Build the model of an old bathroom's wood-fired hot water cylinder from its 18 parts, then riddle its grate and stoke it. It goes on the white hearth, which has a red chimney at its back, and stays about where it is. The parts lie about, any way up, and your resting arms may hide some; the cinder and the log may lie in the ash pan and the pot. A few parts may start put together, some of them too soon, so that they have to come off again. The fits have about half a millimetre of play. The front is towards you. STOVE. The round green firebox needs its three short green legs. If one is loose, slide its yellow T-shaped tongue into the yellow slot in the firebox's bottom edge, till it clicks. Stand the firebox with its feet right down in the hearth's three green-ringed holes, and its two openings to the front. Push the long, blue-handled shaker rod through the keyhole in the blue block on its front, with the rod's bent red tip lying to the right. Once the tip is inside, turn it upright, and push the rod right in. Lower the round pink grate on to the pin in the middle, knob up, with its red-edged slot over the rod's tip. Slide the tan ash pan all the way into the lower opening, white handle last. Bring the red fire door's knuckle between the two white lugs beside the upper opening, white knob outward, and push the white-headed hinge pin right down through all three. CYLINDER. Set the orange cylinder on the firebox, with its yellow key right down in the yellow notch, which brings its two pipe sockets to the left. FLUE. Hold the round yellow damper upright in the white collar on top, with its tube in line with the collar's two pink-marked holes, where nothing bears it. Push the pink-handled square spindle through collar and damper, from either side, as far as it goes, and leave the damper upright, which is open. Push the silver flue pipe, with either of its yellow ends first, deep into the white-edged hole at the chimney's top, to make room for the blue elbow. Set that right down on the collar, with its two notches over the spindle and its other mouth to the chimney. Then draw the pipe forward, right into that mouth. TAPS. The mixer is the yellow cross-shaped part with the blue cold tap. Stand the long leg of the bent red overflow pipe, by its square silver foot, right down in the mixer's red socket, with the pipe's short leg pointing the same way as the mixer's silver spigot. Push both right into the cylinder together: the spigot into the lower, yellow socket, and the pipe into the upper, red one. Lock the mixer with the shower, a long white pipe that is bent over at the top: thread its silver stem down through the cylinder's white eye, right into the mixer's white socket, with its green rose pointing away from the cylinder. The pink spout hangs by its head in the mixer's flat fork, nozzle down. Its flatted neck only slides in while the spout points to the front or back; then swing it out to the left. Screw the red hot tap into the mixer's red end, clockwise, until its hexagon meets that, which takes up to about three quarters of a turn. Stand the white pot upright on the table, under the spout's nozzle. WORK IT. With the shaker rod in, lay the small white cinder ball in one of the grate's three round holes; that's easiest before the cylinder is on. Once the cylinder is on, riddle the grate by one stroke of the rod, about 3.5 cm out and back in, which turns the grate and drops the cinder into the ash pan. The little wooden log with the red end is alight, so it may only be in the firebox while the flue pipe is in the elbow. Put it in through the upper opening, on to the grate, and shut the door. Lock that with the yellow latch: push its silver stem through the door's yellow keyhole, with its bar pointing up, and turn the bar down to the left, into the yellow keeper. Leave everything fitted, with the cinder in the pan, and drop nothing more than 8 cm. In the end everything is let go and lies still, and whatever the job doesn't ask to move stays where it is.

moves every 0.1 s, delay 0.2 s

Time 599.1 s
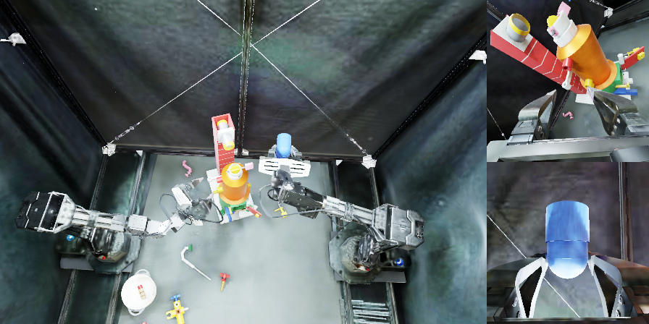C564 R539711372509548587600499490045 L481743347559531575551558436062

R473479489500494502490 L502496499498501495500
R469475489500493501490 L502496500498500495500
R465473486500492501490 L503495501498500495500
R473479488500494502490 L502497502499499497500
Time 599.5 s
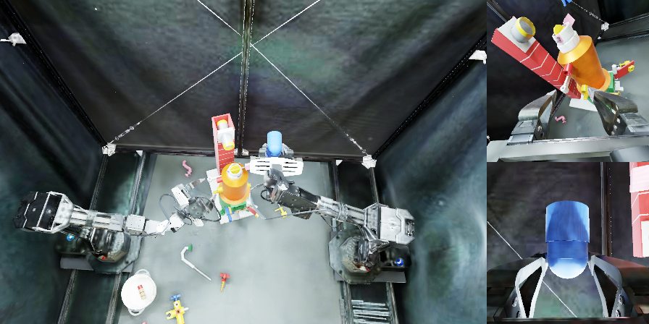C564 R530704369503548588600499497045 L482741346563529572555549432062

R473481488501493502490 L502494502499499496500
R468480488501491501490 L503492502498499494500
R462477485500490501490 L504490502497500493500
R473482487500493502490 L503491502498500495500
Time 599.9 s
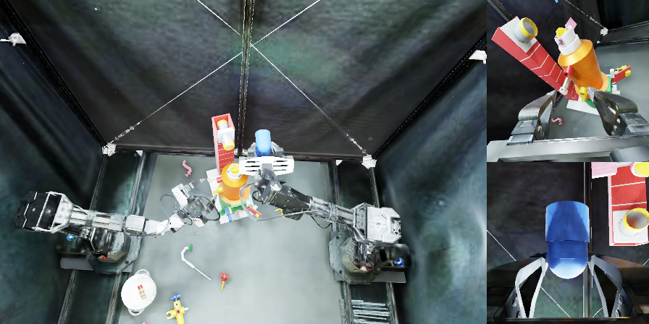C564 R520698366497548588600498504045 L483740345564528571558544431062

R472490487500491503490 L505487502497500492500
R469495487500489502490 L505486502496499490500
R467496486501487502490 L505484502496499489500
R470496486501488502490 L505487502497499491500
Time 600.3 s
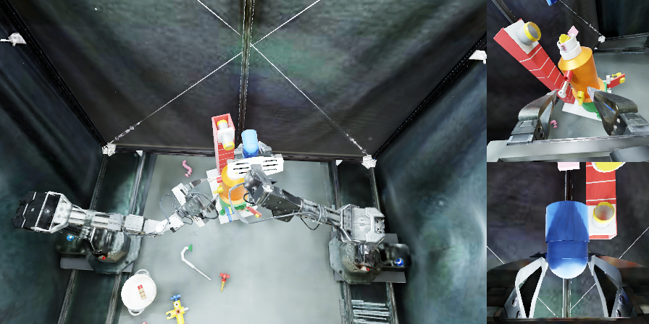C564 R510694363489548587599498514045 L485738345567526570561535429062

R480501489501491503490 L502491503499499495500
R488505492500494503490 L501495503
R493506493500495502490 L500498504
R497503493500496502490 L500498503
